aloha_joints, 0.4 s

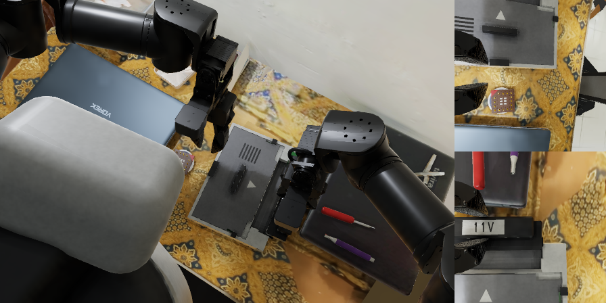R joints -88 -38 113 -94 22 -42 66, 359 -167 54, -10 -10 -99, -23 97 -8, 33. L joints -70 37 -87 -97 -3 -18 -86, 331 67 103, -33 -9 -94, -22 98 -2, 26. Camera 110 -155 977, 26 19 -95, 60 -80 0
[-1.229, 0.654, -1.515, -1.685, -0.058, -0.306, -1.502, 0.28, -1.544, -0.664, 1.965, -1.639, 0.390, -0.735, 1.153, 0.35]

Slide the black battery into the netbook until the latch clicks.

[-1.229, 0.654, -1.515, -1.685, -0.058, -0.306, -1.502, 0.28, -1.515, -0.642, 1.946, -1.629, 0.392, -0.719, 1.169, 0.20]
